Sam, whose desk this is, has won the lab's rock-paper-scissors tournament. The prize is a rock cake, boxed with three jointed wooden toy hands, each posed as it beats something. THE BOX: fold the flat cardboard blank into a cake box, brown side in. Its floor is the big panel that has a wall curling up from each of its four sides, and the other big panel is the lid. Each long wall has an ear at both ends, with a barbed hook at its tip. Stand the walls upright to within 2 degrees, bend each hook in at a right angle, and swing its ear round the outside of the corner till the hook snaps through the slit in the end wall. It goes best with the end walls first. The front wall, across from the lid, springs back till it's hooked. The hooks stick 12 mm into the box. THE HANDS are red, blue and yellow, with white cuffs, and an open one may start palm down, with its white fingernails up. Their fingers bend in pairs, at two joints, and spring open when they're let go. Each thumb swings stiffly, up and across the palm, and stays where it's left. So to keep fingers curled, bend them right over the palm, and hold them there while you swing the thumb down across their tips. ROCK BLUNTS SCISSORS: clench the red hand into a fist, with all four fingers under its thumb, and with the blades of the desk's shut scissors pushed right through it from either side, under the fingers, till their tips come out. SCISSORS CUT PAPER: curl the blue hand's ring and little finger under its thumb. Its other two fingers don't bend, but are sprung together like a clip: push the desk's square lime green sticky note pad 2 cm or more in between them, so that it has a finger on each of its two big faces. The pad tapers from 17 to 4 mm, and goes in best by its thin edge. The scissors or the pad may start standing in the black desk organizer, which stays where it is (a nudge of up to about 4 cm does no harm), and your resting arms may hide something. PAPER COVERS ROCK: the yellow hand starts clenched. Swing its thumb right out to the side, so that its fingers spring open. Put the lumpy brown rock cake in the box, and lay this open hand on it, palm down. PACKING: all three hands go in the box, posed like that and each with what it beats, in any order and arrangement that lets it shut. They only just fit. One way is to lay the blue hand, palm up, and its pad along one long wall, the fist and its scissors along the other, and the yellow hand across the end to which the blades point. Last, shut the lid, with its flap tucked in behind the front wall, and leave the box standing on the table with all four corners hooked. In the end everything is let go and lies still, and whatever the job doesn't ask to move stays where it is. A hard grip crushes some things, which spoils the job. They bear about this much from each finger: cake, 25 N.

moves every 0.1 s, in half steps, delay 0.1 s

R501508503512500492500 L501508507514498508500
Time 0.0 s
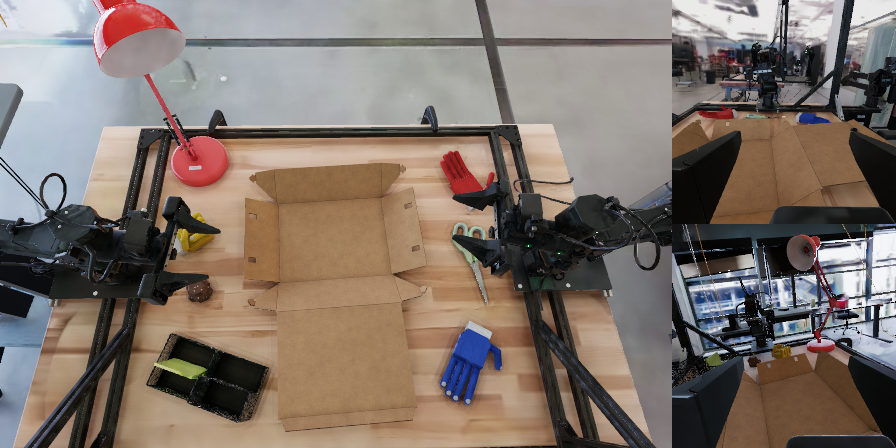C566 R555652320402492517516513598080 L449658303600498493493496400080

R499514506525502483500 L501514512526496514500
R499520506534502478500 L502520514534496518500
R501518507533500480500 L502520514533498519500
R500518509531498479500 L501520516533498519500
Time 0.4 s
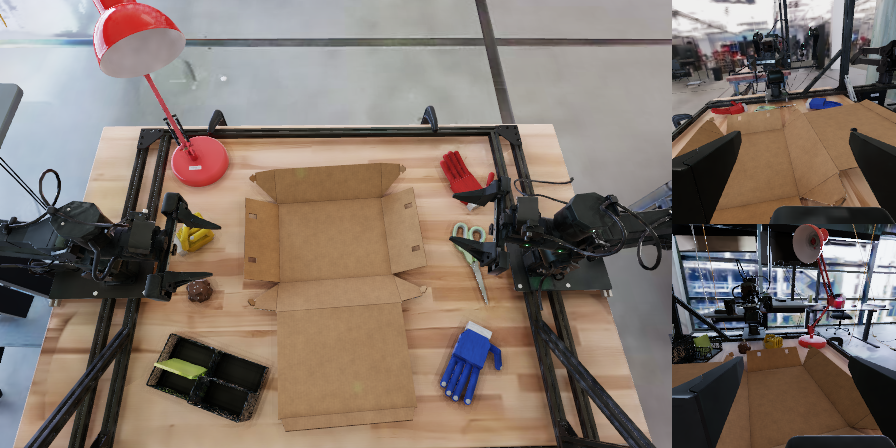C566 R555655321402499518518495598080 L449661306600508497496512401080

R500518509531498479500 L500520513533500519500
R501520507532498477500 L500520513532500521500
R501522507532498477500 L502520514532502521500
R500520509531498477500 L502520514532504521500
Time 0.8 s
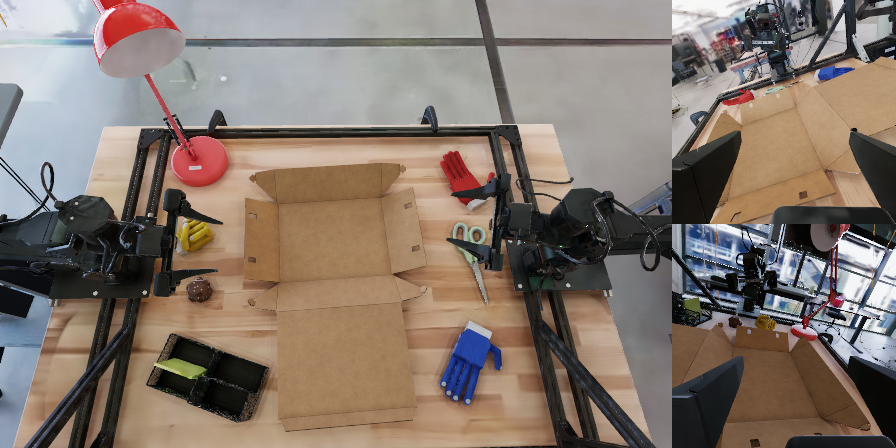C566 R555658323402508517515474595080 L449664309598521500494531405080

R500522509531496477500 L501522516531504523500
R500520509531494477500 L502522514531506523500
R500522509531494477500 L501522516530506525500
R500520509528492478500 L500520513529508524500
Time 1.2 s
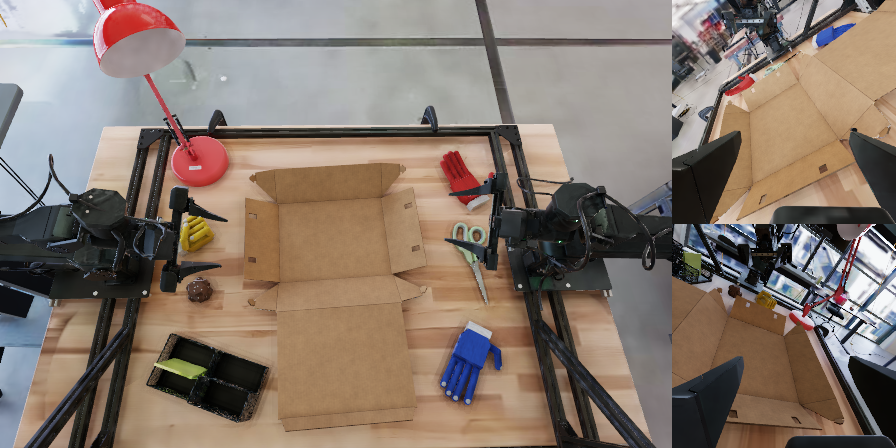C566 R555662325404521517505450586080 L450668312593537505484551416080

R501522507529492476500 L500520515529508524500
R501524507529490476500 L501522516529510524500
R500524509529490476500 L501522516528512526500
R502524510527488475500 L501522516525514527500
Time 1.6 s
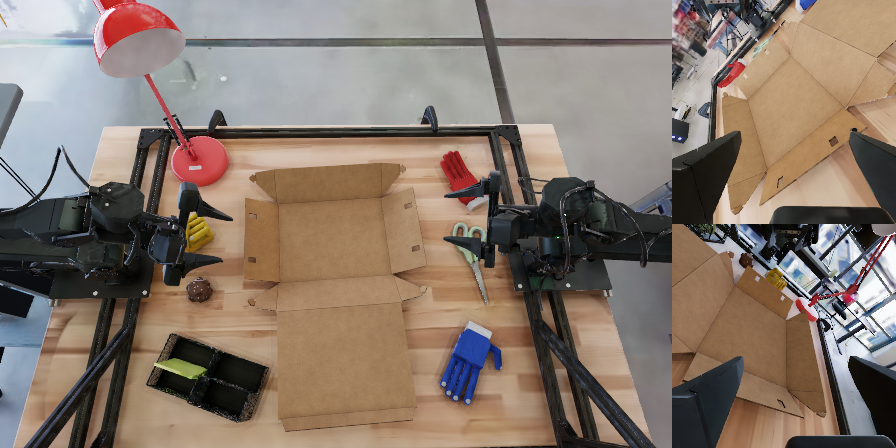C566 R555666326407531518493436576080 L450672315587549508472562427080

R500522509527486475500 L501522516523514526500
R502524510525486474500 L501522516523516526500
R500524509524484476500 L501522516523516526500
R500524509522482475500 L501522516521518527500
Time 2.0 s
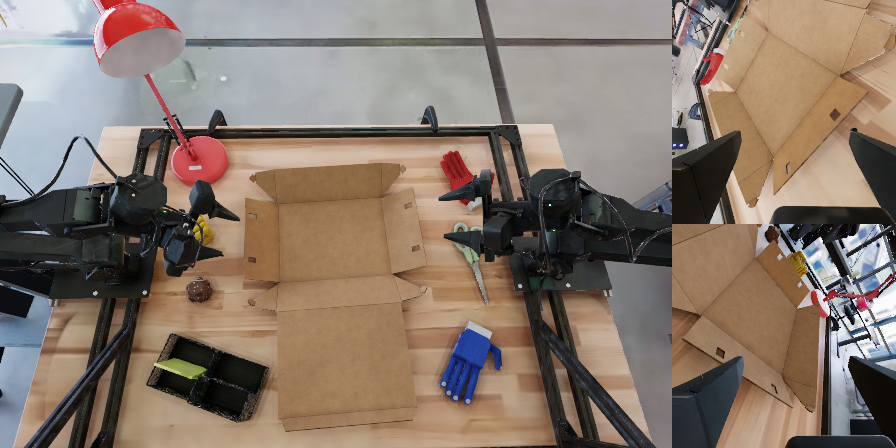C566 R555670328411543516475425561080 L450676319577563509453566441080

R502526510524480476500 L500524515521520527500
R502526510522480475500 L501522518519520526500
R502528510520478476500 L500524515516522527500
R500524509519478478500 L501522518514522526500
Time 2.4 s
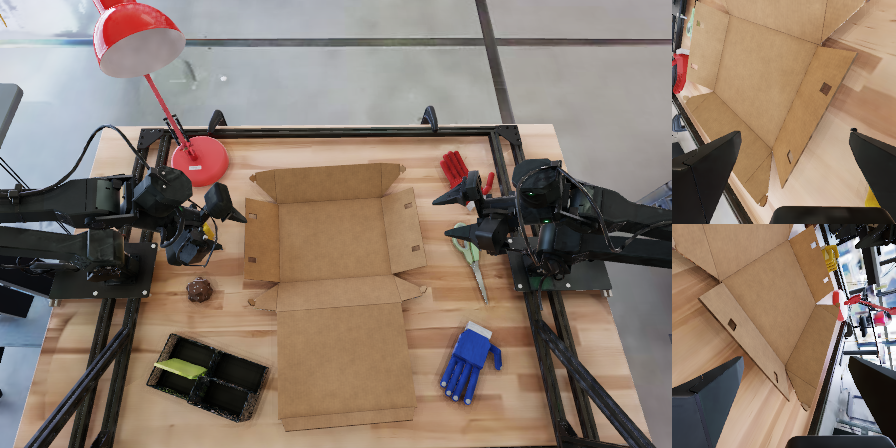C566 R555675330419557513453423543080 L450681323563577509432561460080

R500524509517478481500 L500522515513522526500
R501518507513484486500 L502514510508514517500
R502516505508484488500 L500512509506514516500
R500516504508484488500 L500514509504514515500
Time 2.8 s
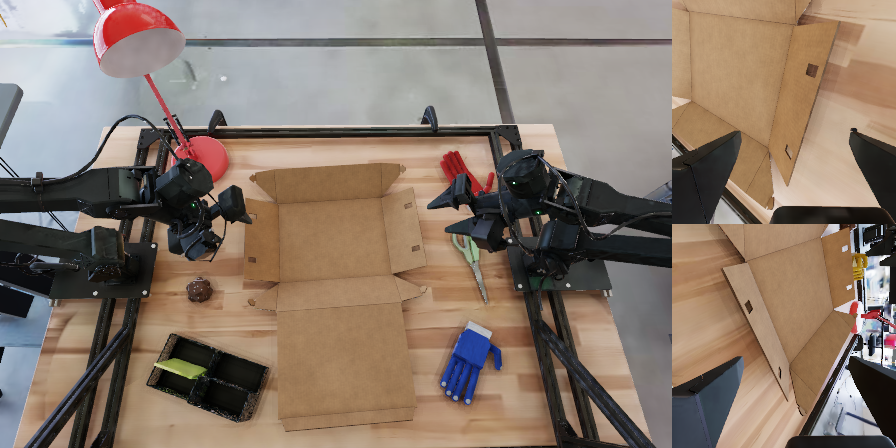C566 R555679332424565509439425527080 L450684326552585508419552473080

R501518507508482488500 L500514509506516516500
R500514504506486492500 L499512506504512511500
R500512504505488494500 L499508506502510510500
R501514503505488494500 L500508504502510510500
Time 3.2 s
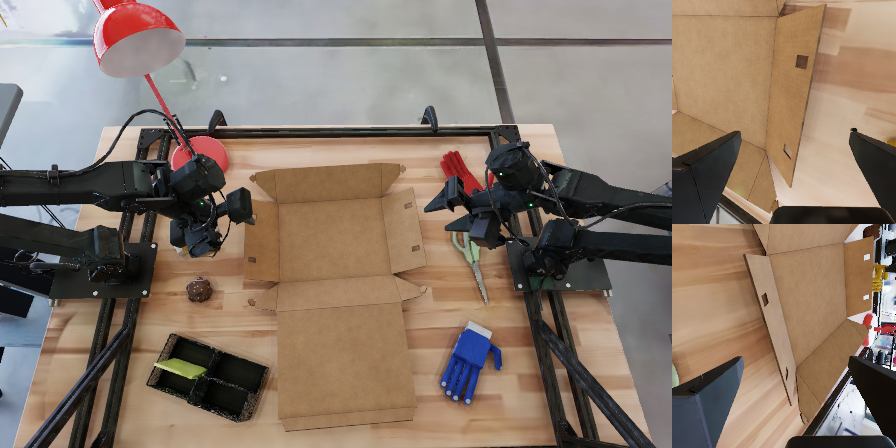C566 R555683333429570504431430518080 L450686327545589506413546482080

R500510504505490494500 L500508504502508510500
R500510504504490495500 L500508504501508507500
R502510505502490495500 L500508504501508507500
R501510503502490495500 L500508504501508507500
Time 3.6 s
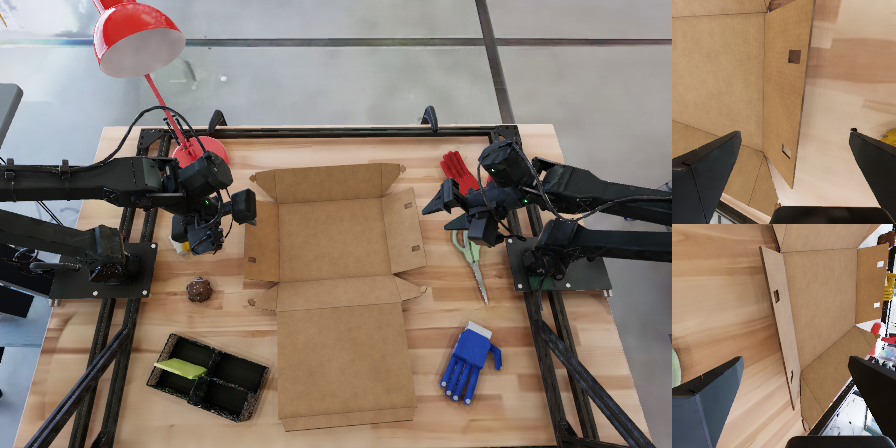C566 R555685334432573501427432511080 L450688329540591505409541488080

R499506502503494497500 L499504502500504504500
R500508500502494496500
R501508503502492496500
R501508503502492496500
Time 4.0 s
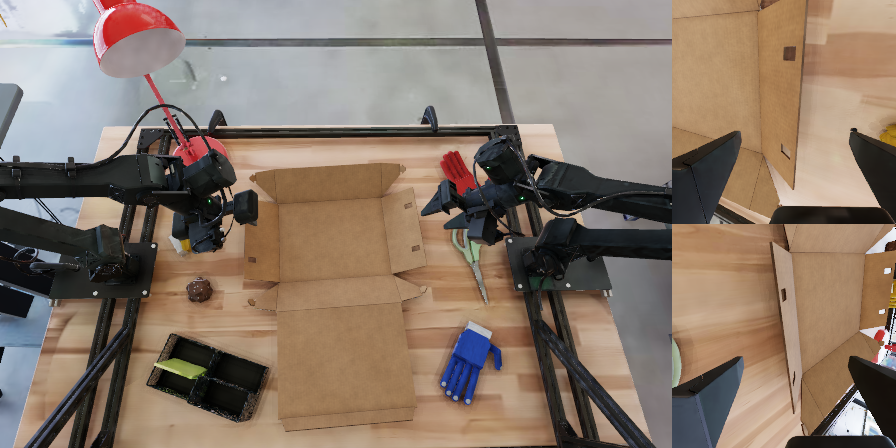C566 R555687334434575498425434506080 L450688329538592504408539491080

R501510503502492496500
R501512503502490496500
R502510505503490497500
R500508504503490497500
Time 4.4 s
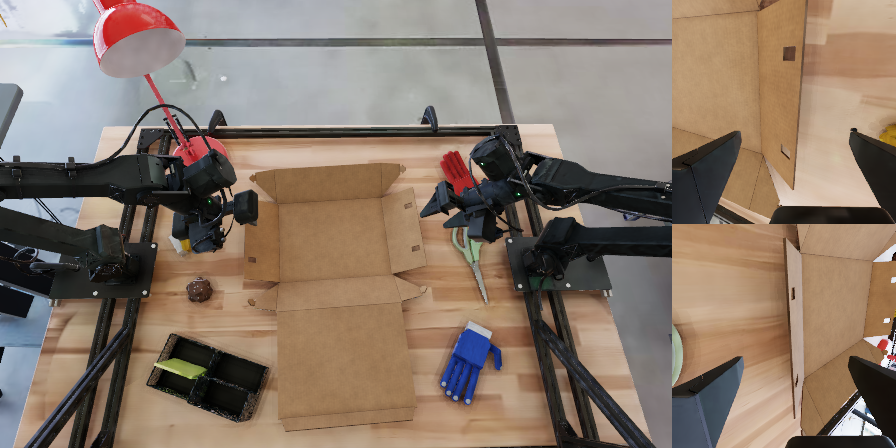C566 R555689335435576495424435500080 L450688329538592504408538491080

R501508503502492496500
R502506501
hold
hold
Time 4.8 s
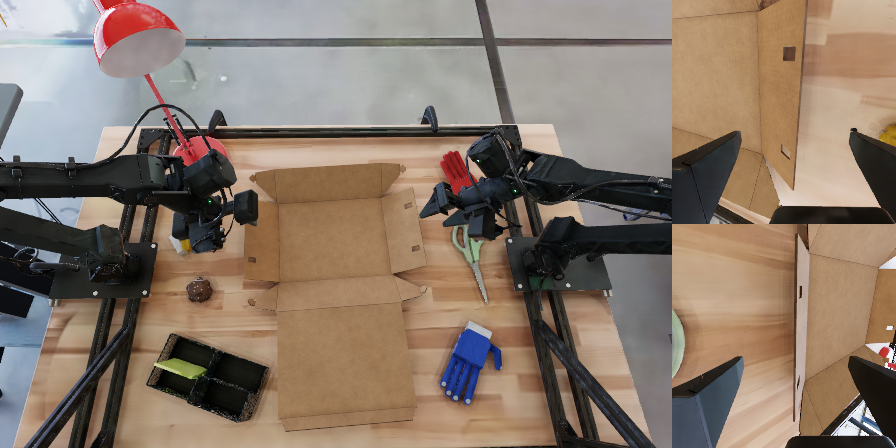C566 R556690335437577493423436496080 L450688329538592504408538491080

hold
hold
R489506499500502500475 L504510500500502496476
R480514500500502500475 L510518498502502490476
R482514501500502500485 L508520497502502492484
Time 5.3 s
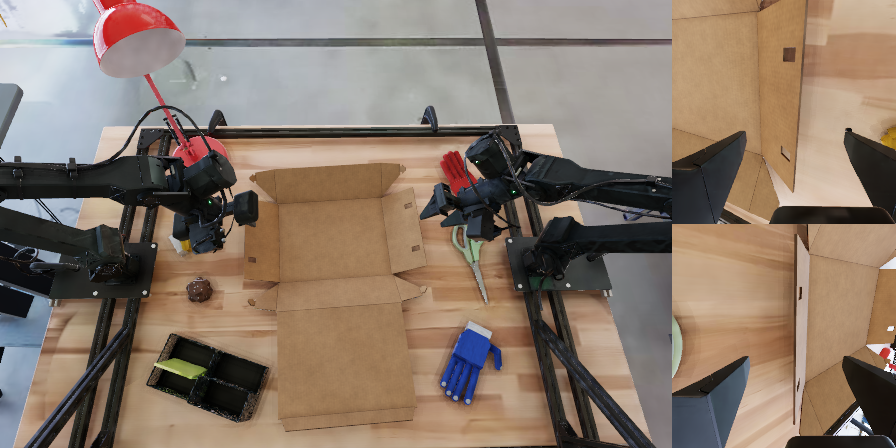C566 R554690335437577493423436496064 L451690329540592504409540491066

R481514502500502500474 L508520497500502491472
R479518502500502500475 L510520498501504489474
R481516502500502500484 L510518498501504489484
R482516501 L509520500
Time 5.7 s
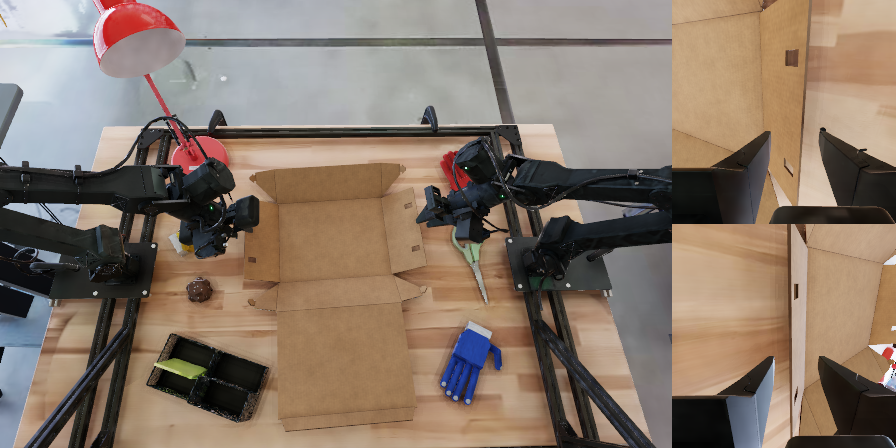C566 R550694335437577494423436497032 L453694328546589503412546493033

R482520501 L513522501
R481522498 L515526500
R485520500 L513522500
R487516499 L508518502
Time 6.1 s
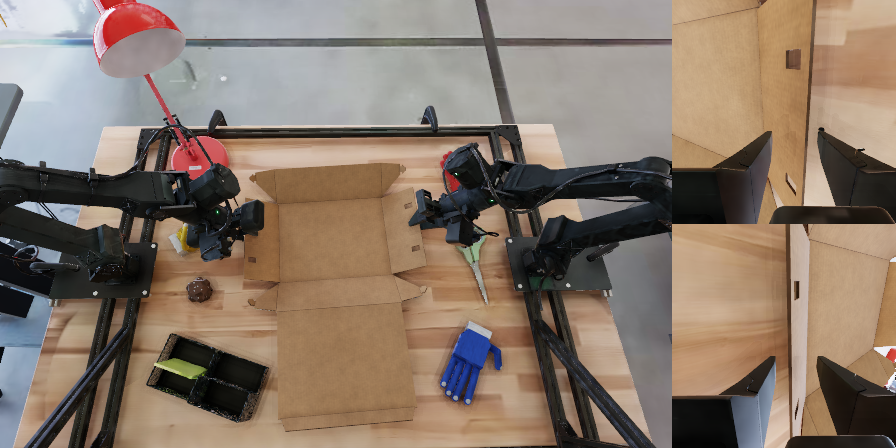C566 R547697335437577494423436497031 L455698328548588503412548494032

R489514499 L506516501
R493508501500500500489 L504510500500500500489
R496500500500500500489 L502502501500500500489
R498496499500500500481 L504496502500500500480
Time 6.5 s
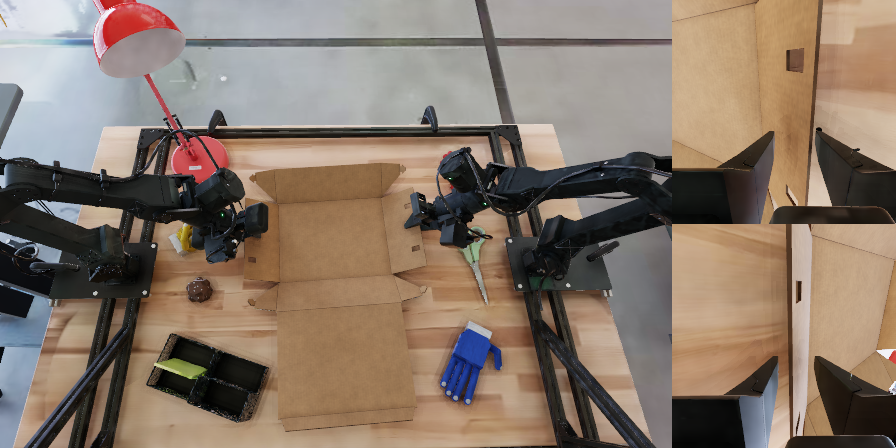C566 R545700335437577494423437497027 L456700328548588503412548494029

R496496498500500500487 L504496500500500500485
R494494499500500500485 L511490501500500500484
R491490500500500500492 L518484499500500500488
R493492501500500500495 L515488500500500500489
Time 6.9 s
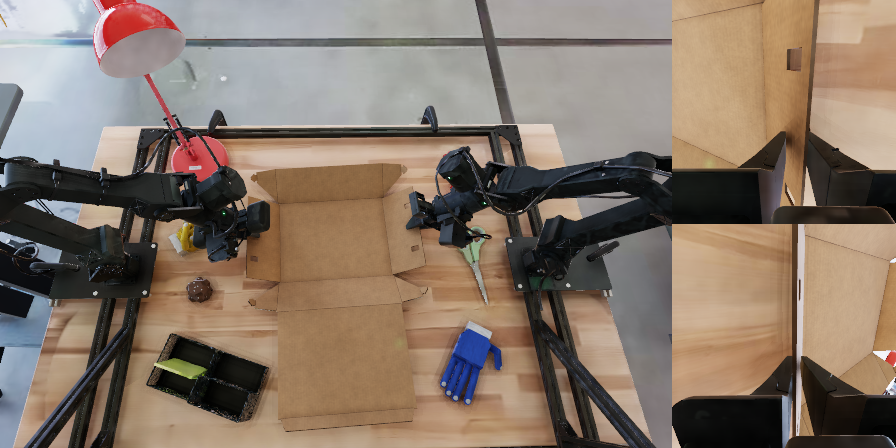C566 R544698335436577494423436497005 L458699329548588503413548493010

R496496500500502496500 L515490500501500503492
R491492500501502494500 L515488500499500506494
R490492502501500494500 L518486499499500506495
R488492501502500481497 L515492500500500513500
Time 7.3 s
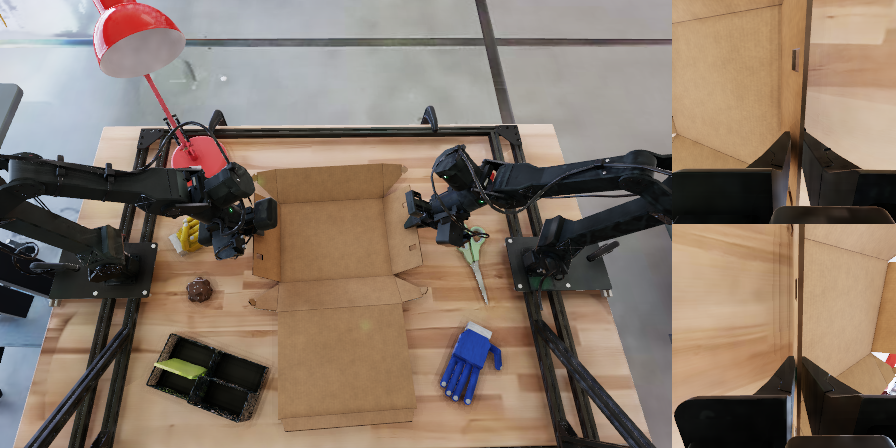C566 R542697334438579494421438497003 L462696329546589503412546493005

R487490500502502466498 L513494500499500522500
R480486500505500460498 L513496501499500526500
R482490501503500460498 L513498501499500526500
R482492501502500461498 L511498501499500526500
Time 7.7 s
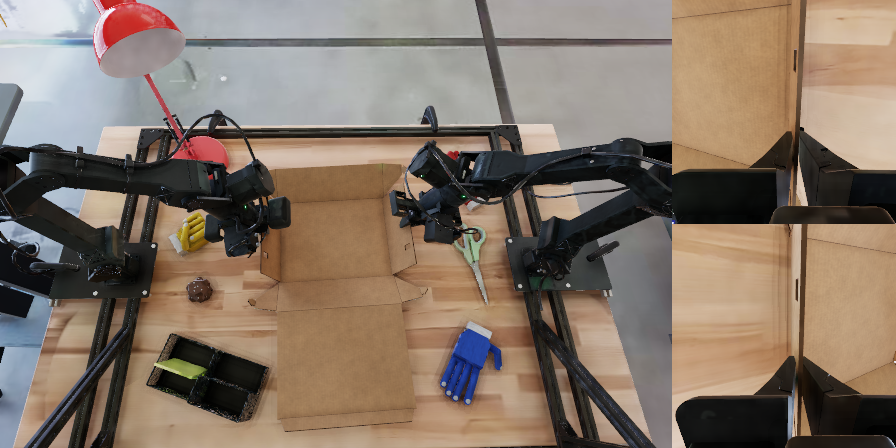C566 R539695334454589495411454496003 L464694329536593503407536493003

R482492501503502464498 L511498501498500523498
R488496501504502477498 L507500499500500515498
R488496501502500481498 L507502499500500515509
R486498502502500477498 L506500501500500515500
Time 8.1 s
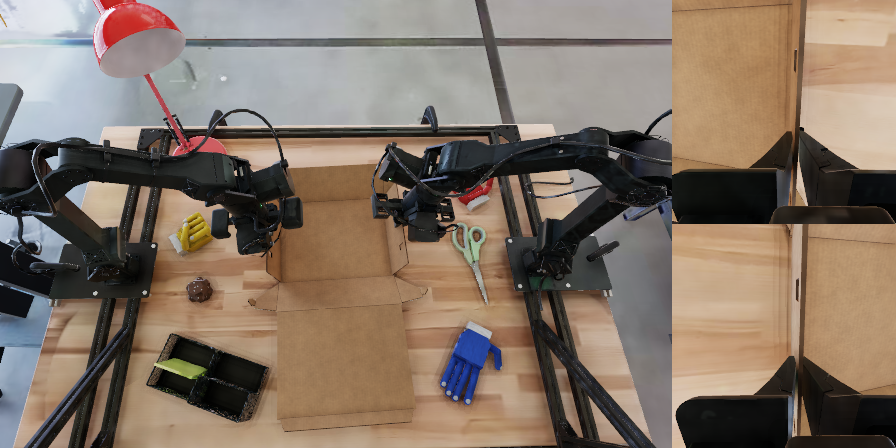C566 R536694334478597497403477495003 L467693329520598502402521493003

R484494501502500477498 L507500499498500514500
R485496500501500487514 L509502500498500508514
R487498500501502494507 L513500501500500504507
R487498500 L513500500
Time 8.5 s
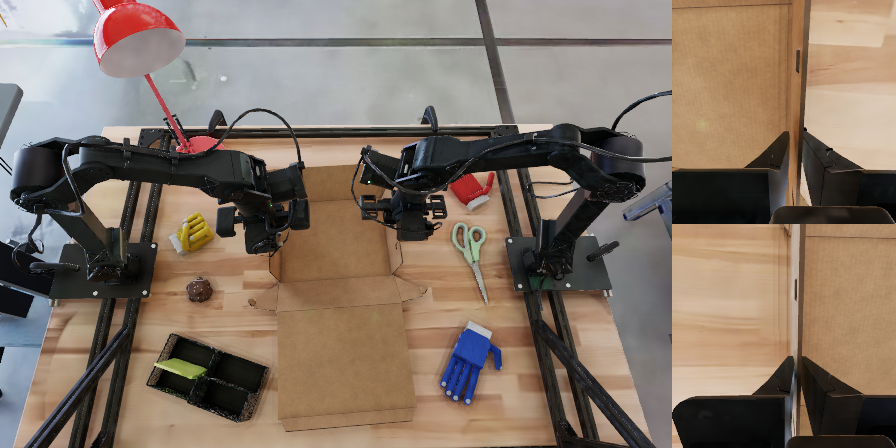C566 R533693334490599498401490495008 L468694329512599502401512493010

R488500501 L511500501499500502500
R488498501 L511500501
R489500499 L511498501
R487498500 L513498500
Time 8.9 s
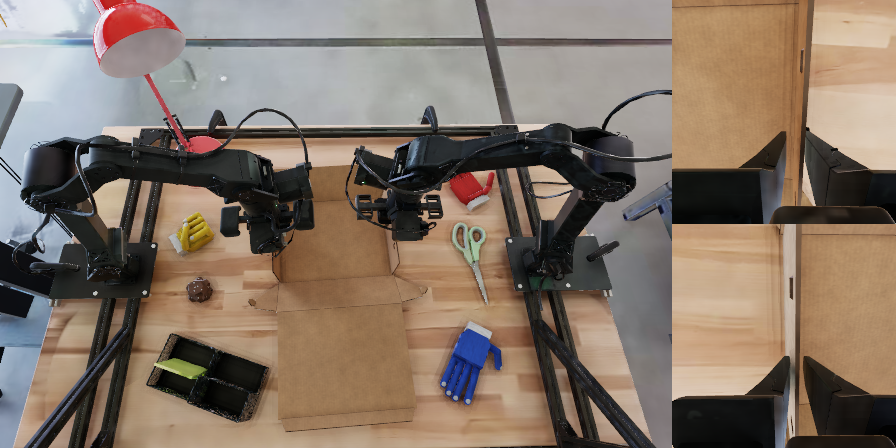C566 R532693334492600498400492496010 L470694329510599501401510493011

R487498500 L513500500
R487500499 L513498500
R489498499 L511498501
R491498500500498500504 L511500501500500500504
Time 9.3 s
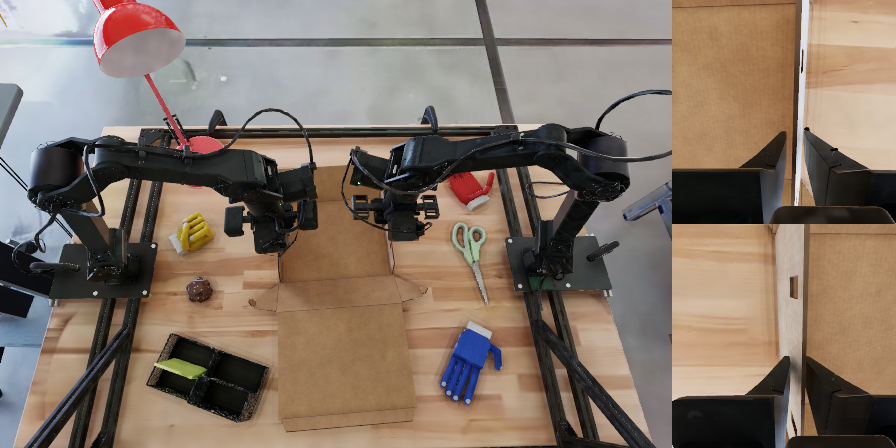C566 R530694334492600498400492496010 L472694329510599501401510493011

R489500499 L511500501
R487500499 L511500501
R487500499 L513500501
R488500501 L511500501
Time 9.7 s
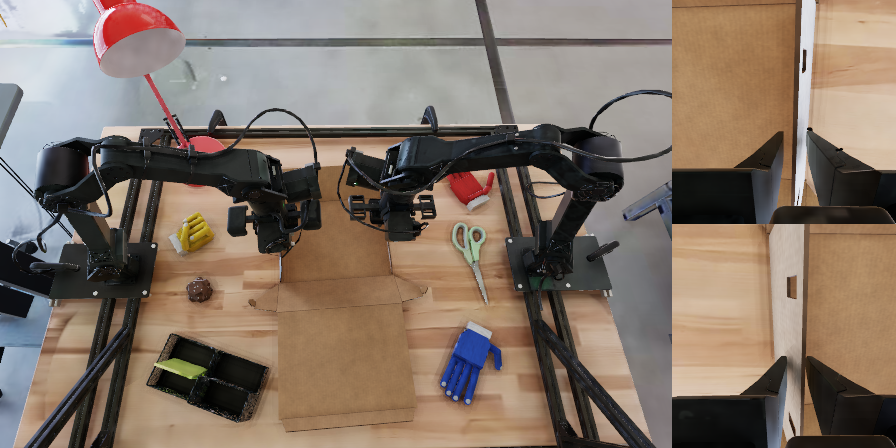C566 R529694334492600498400492495014 L473694329510600501401510493015

R493500501 L506500501
R496500500 L504498500
L504498500
hold
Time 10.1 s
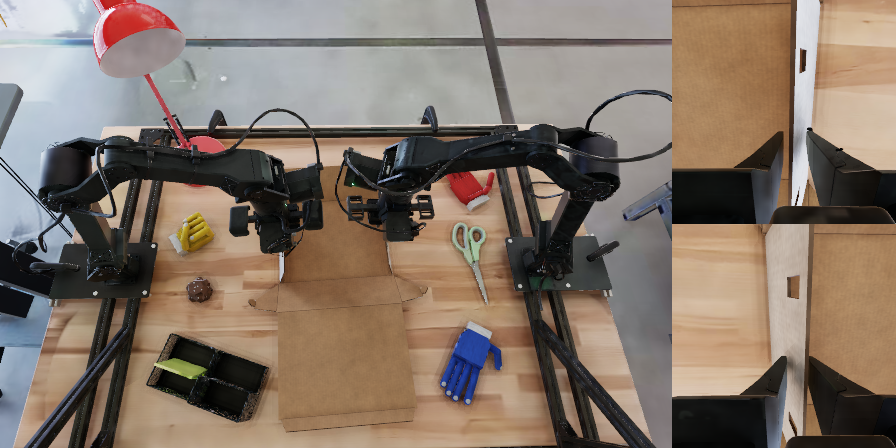C566 R528694334492600498400492495014 L474694329510600501401510493015

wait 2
R500490500502500501516 L500490500501500498515
R500480500502500501516 L500480500501500498515
R503472499502502501509 L497474501500500500511
R507470499 L493474501
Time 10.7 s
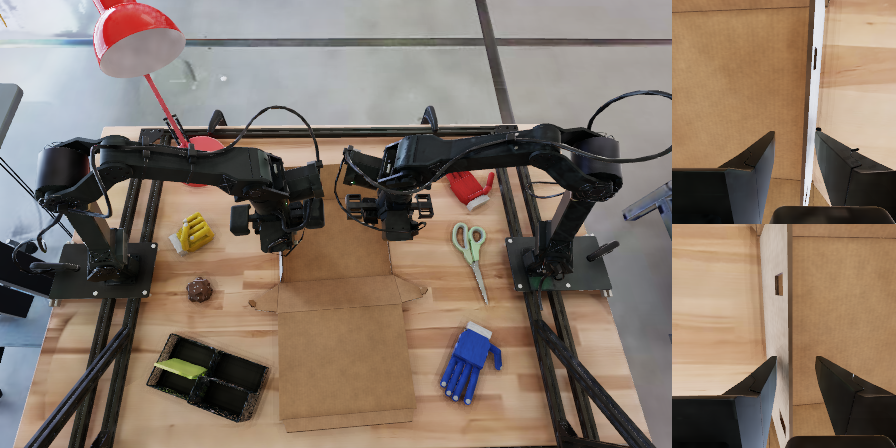C566 R527691334491600498401491495029 L475691329512599502401512493029

R507470499 L494472499
R506470501 L494472499500498500500
R507472499 L496470500
R507470499500502500500 L495470502
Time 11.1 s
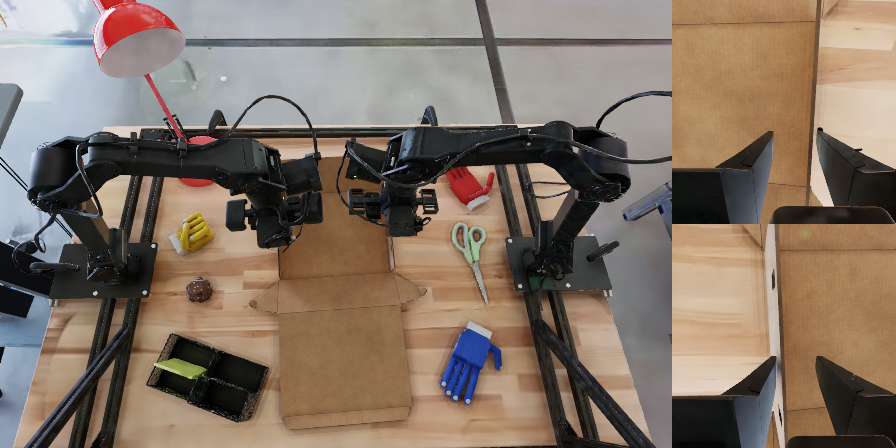C566 R528686334491600499401491496029 L474686329512599501401512493031

R505474498 L496476500
R507482490505512502500 L501484503499488497506
R511486481508520506500 L509490504496478494506
R512490479510524507500 L511492505496474494500
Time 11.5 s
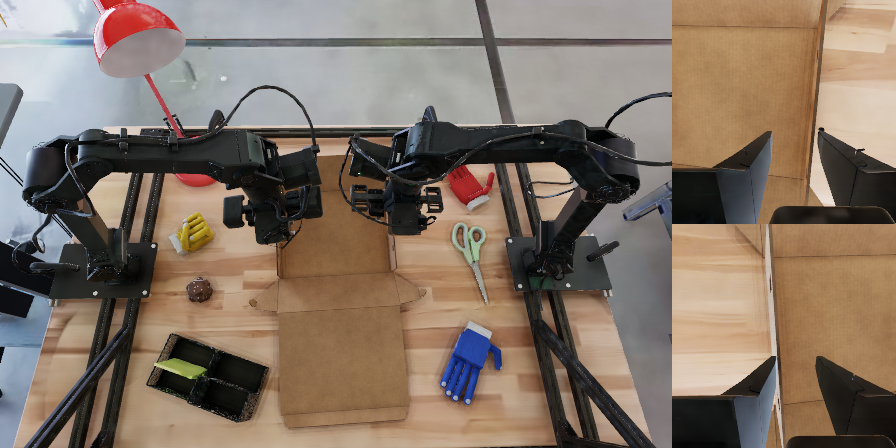C566 R529681332490599501401490500029 L475681330513599502402513488034

R511492476509524509494 L511494505496474494507
R511494476509526509494 L511496505494474493507
R512494479509522509500 L509498504496478494505
R512496479507522510500 L509500504496476494507
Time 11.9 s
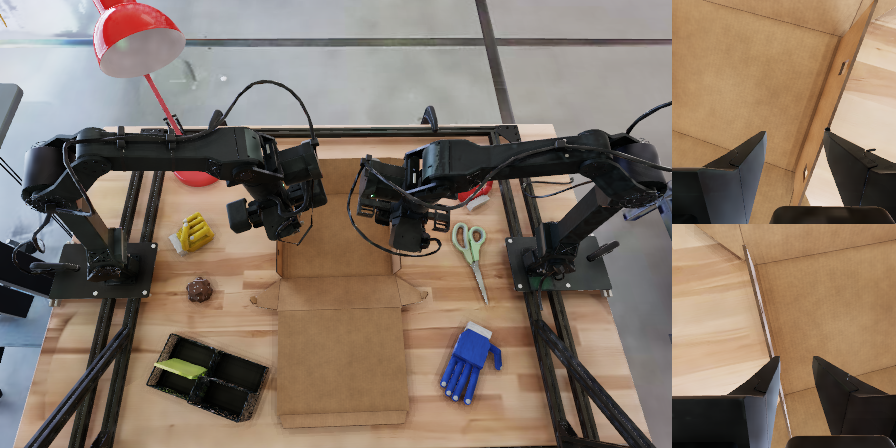C566 R531679327485598510403483516024 L478680330519598502406518470042

R514498478508524512500 L511500505494474493506
R511498481506520511500 L509500504494476493500
R511496481505520513493 L509502504494476495507
R510496478503522517493 L511504505492474494507
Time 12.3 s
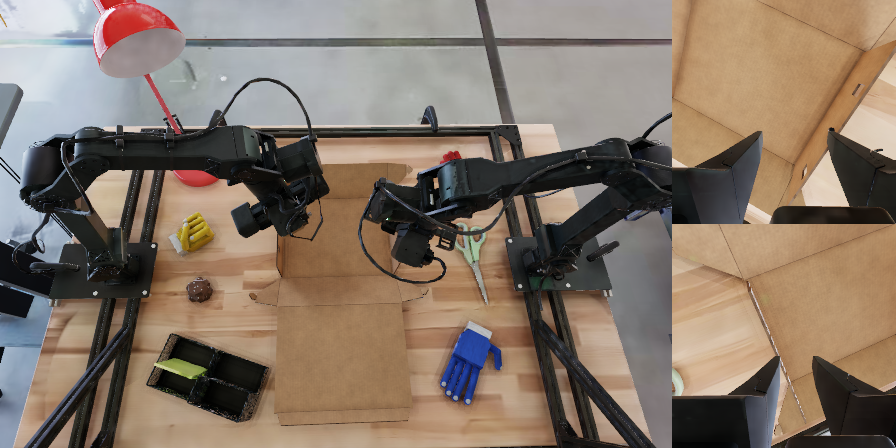C566 R532678323479596518408474528023 L480680331524597502414522454048

R511498481502520514495 L511502505494478495505
R511500481502520514500 L510506507494476495507
R512500479501522518500 L511506505493472492507
R509502480500520515500 L509506504494478493500
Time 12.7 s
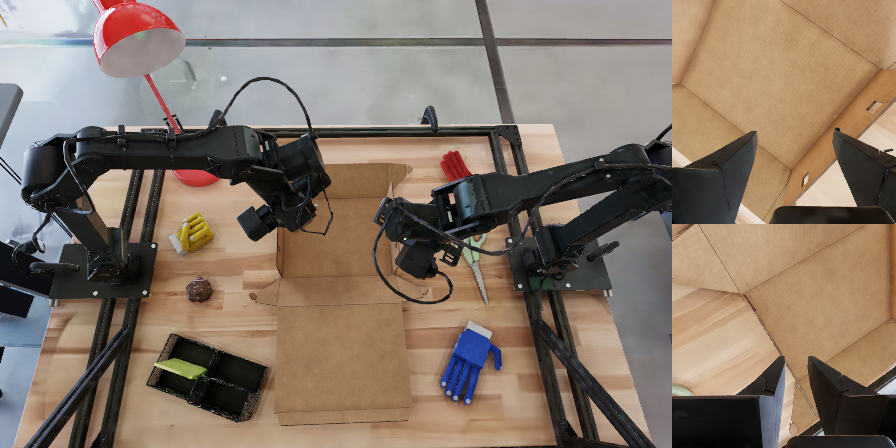C566 R534678319471593523416464540017 L483680332528596502424524440057

R510502483500520515494 L509506504494478495507
R510500478500522520494 L513506506492474494506
R508500482499516517500 L509506504492478494500
R509500484497516516500 L509510504492478494507
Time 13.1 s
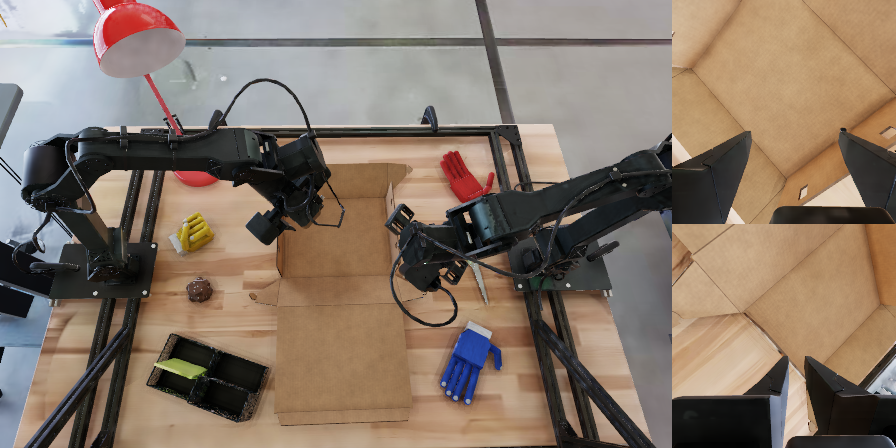C566 R536678315463589528428454552012 L486681333533594503437525426065

R512502479495520520500 L512512503490474493507
R510504483495518515500 L509510504492478494505
R509504484494516517500 L509510504490478493506
R509504480492518523500 L511514505488474492505
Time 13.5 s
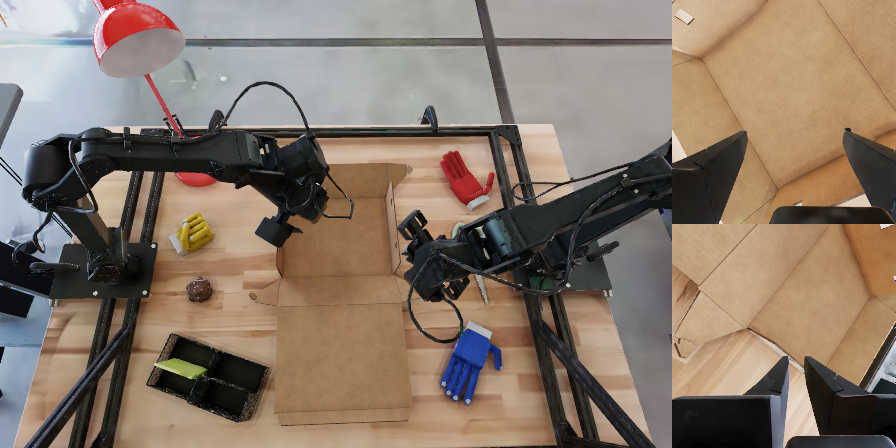C566 R537678311456585530440448561012 L488682333538592503451524416072

R509504484494516517500 L509512504491478496500
R509504484493516516495 L509514504489478495500
R511504481490518522495 L513516506488474492500
R508504486493514516500 L509514504492480494500
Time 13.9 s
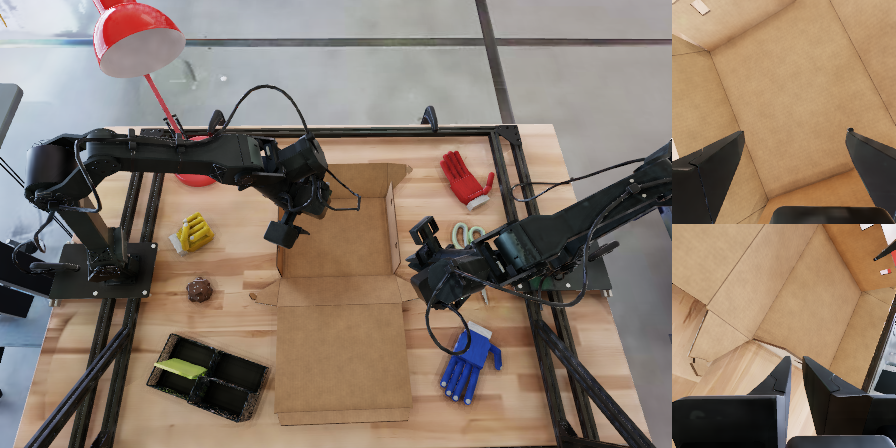C566 R539678307448580531455444569006 L491684334543590504466520408075

R507504485492512518500 L509514504490480493500
R509506480488516521500 L513518506486476492500
R509506484491512516500 L509514504489480495500
R508504486488512517496 L510516502489480495500
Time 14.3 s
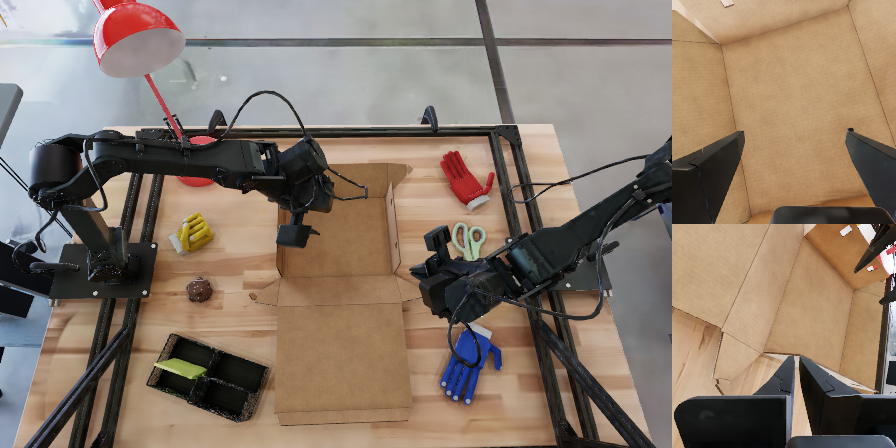C566 R540679304441574531468443576004 L494686335548588504481515403075

R508506482486514522500 L513520506486476492500
R507504485488512517500 L509518504489480495500
R506504487489510515500 L507518503489482495500
R507506485488510517500 L509524504487480494500
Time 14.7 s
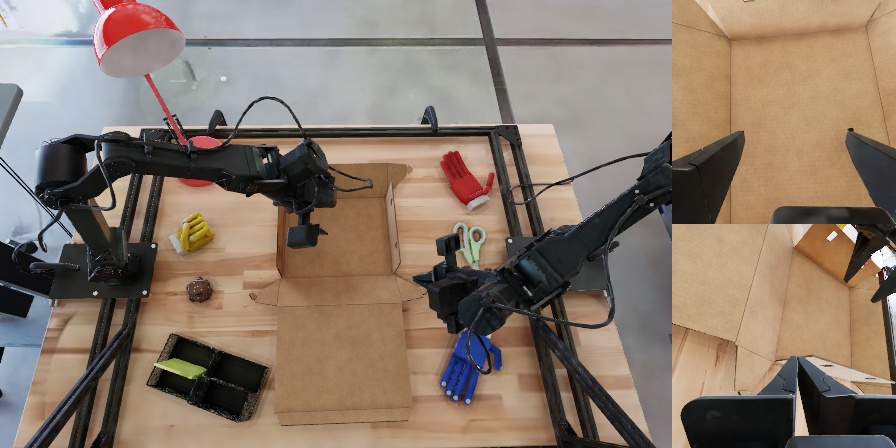C566 R541680300434569530483447583000 L497689335552585505497507400075

R508506486488512517500 L509524504487480494500
R509508484485512519500 L505516504493488497500
R509508480481512522500 L501510503496494498500
R506506487486510516500 L500506500
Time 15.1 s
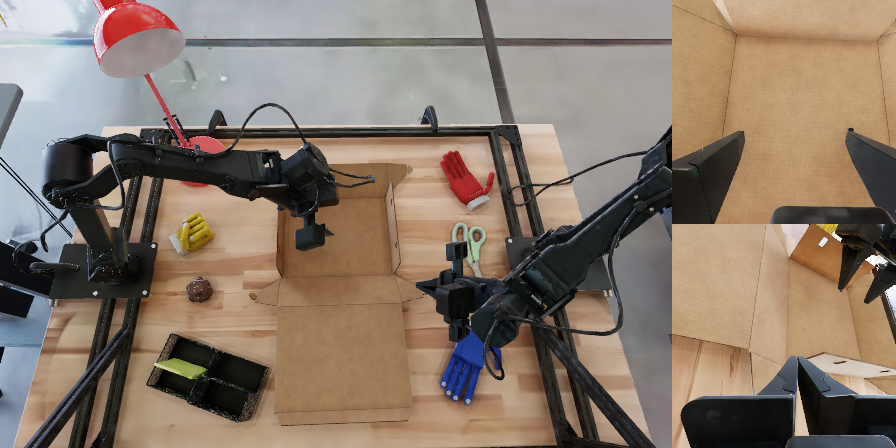C566 R543681296428563529496455589000 L499692336555583505507501400075

R507506490485508513500 L496506500
R508508486484508515500 L496504500
R507508485484508515500 L497504501
R505508489485508513500 L497504501
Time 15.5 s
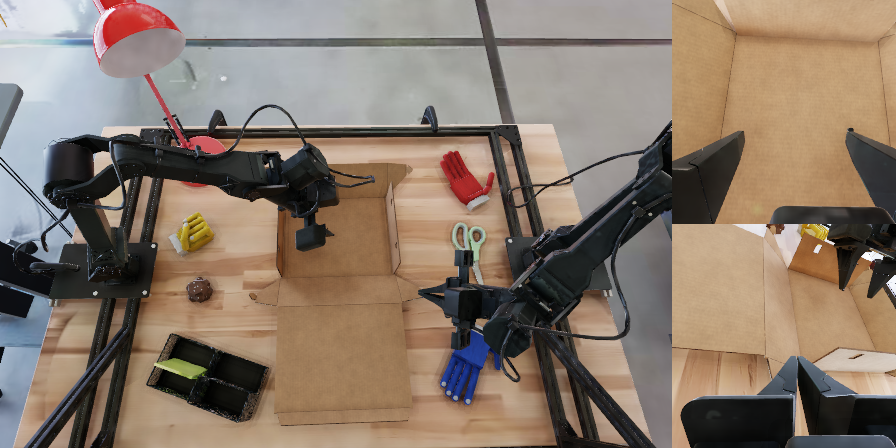C566 R544682294423558527505464593000 L499693336555583505508500400075

R507508490485508513500 L498504499
R508508488485508513500
R504506491489506510500
R503506493490504508500
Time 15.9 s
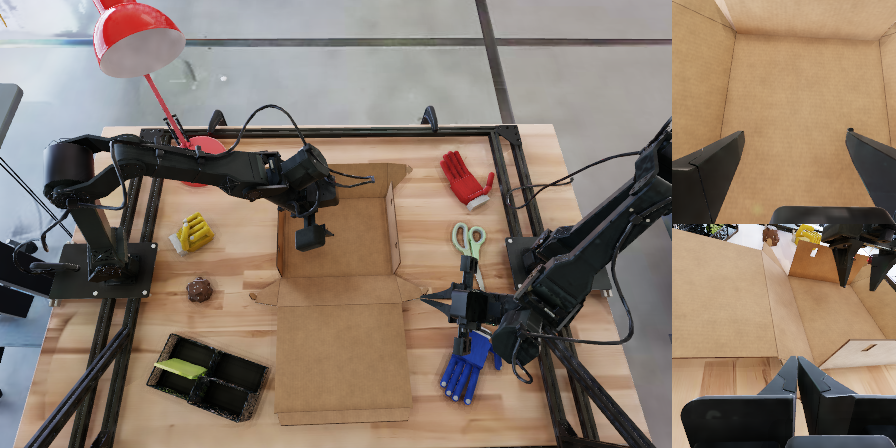C566 R545683291419553525514476596000 L499693336555583505508500400075

R503506493490504508500
R505508494492504507500
R504508495492504507500
R504504495492504507500
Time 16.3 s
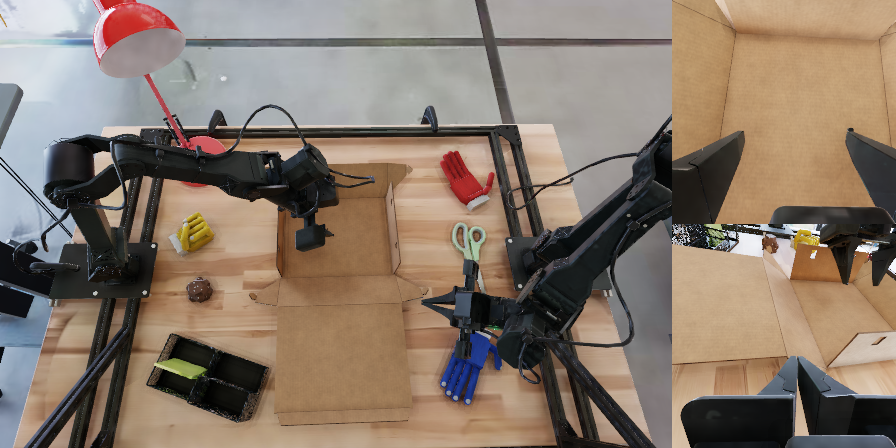C566 R545684289416550523517484597000 L499693336555584505508500400075

R504506495493504506500
R503506497493504506500
R503506497491504505500
R504508495491504505500
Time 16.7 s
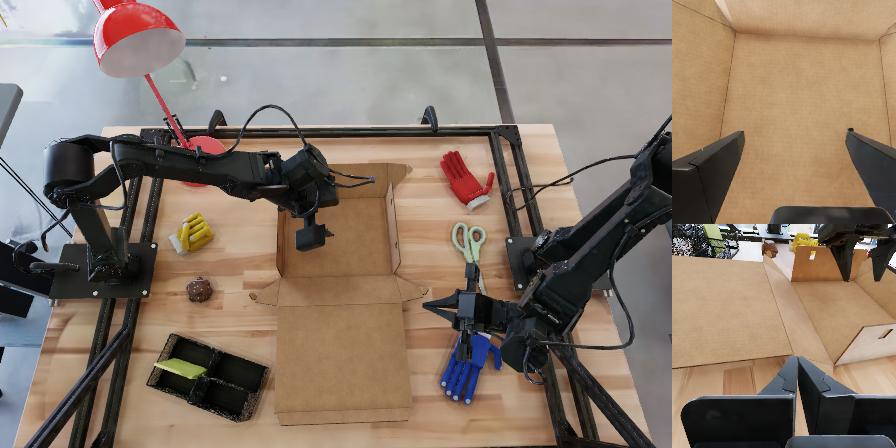C566 R546685287415547522520490597000 L499693336555584505508500400075

R504508495491502505500
R504508495493502506500
R504506495492504507500
R504506495493504506500
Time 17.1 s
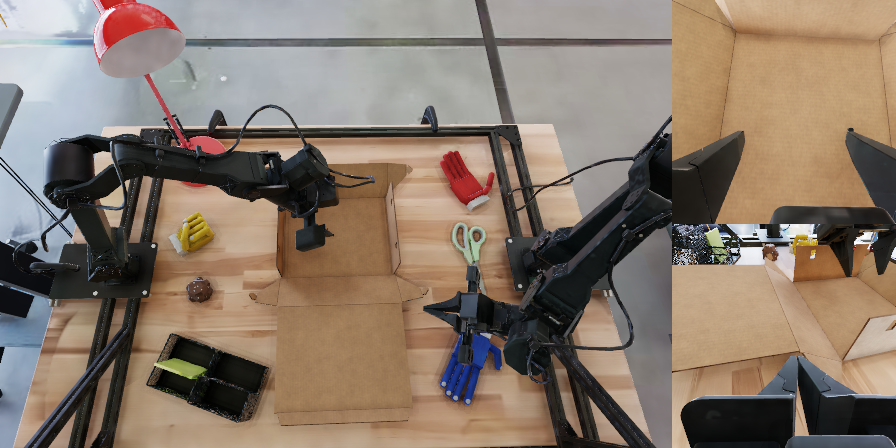C566 R546686286413545521522497598000 L499693336555584505508500400075

R502504501
hold
hold
hold
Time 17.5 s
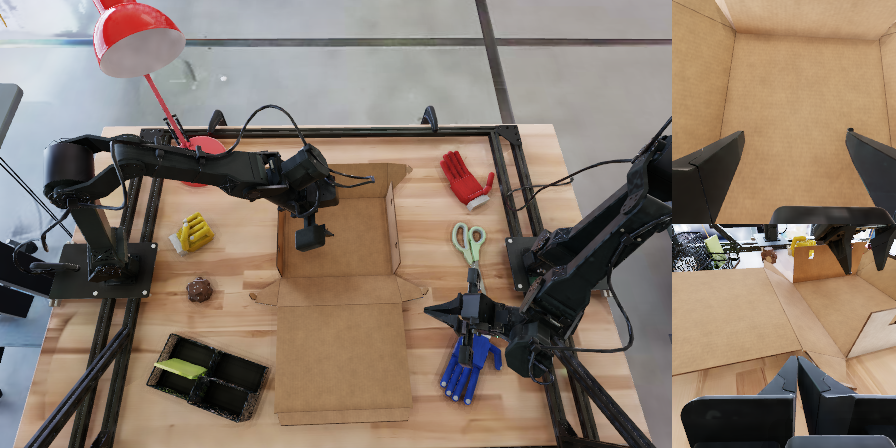C566 R546687285413544521524501597000 L499693336555584505508500400075

hold
R500510500 L504510502
R496518498 L510520502
R496522498 L512528503500502500500
R496522498 L514528504
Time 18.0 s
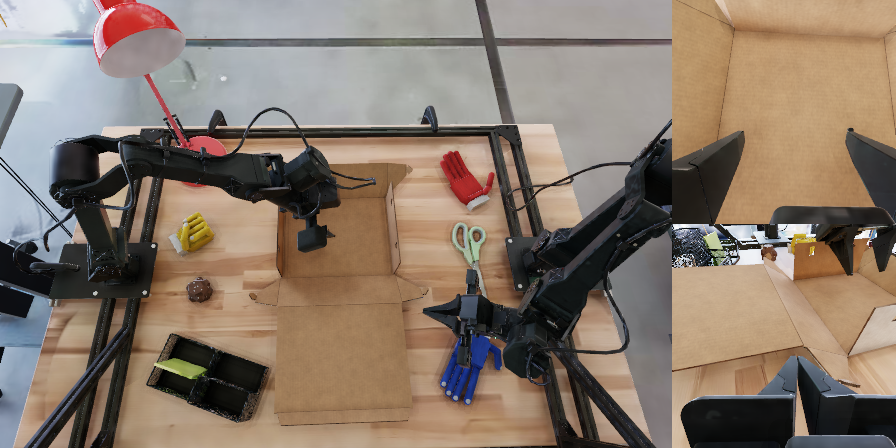C566 R546689285413544521524500597000 L500696336555584505508500400075

R496522498500502500500 L513526506500502500500
R496522498 L513524506
R496522498 L513526506500504500500
R496522498500502500500 L512528503
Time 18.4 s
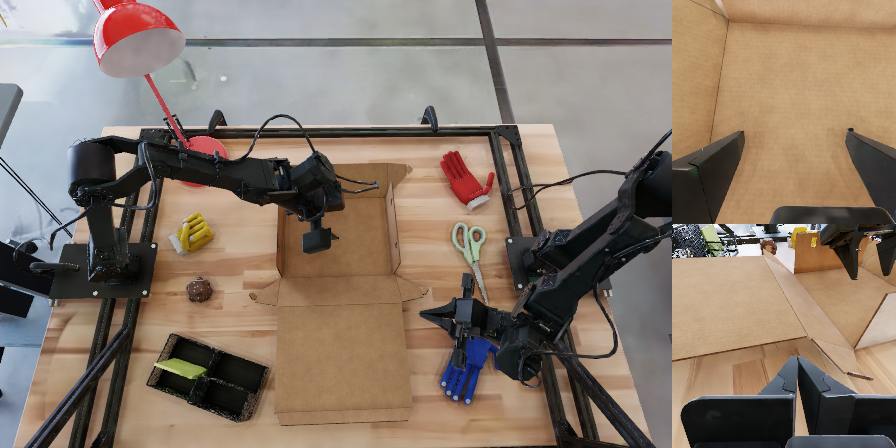C566 R545694285413544522524500597000 L502701337554584504507500400075

R496522498 L512526503
R496522498 L512526503
R496516498500502500500 L510516502
R498514499 L505510502
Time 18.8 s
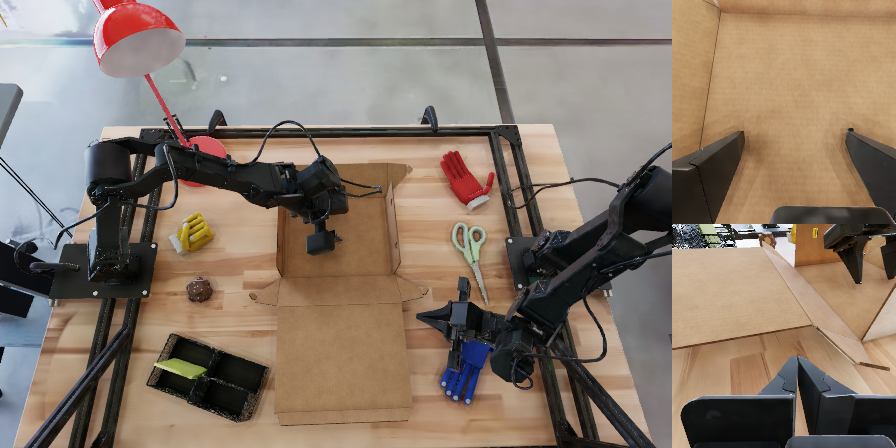C566 R545698284413544522525500597000 L504706338555584503506500400075

R488510501 L504506502
R480508506 L502510501
R473506510 L503510499
R473508510 L500510500
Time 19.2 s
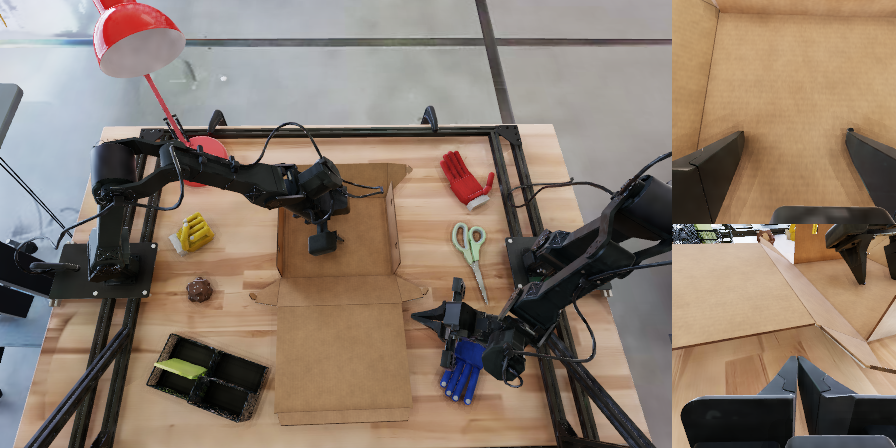C566 R542700285413544523526500597000 L505707338555583503506500400075

R481506507 L498508499
R481504509 L498510499
R476504509 L498512499
R479504508 L498512499
